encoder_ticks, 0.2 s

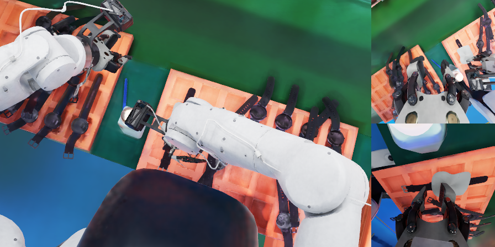R joints 13 -96 -43 -80 13 0 38, 355 91 64, 4 24 -97, 99 -16 0, 31. L joints 29 -21 -27 -111 13 8 -49, 473 255 222, 51 -29 -81, -50 -87 0, 39. Camera 146 -20 1218, 21 7 -97, 33 -94 0
2193,960,1563,1135,2200,2046,2476,31,2380,1811,1739,785,2198,2142,1486,39

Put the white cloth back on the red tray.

2184,957,1558,1141,2197,2045,2472,32,2380,1811,1739,785,2198,2142,1486,40
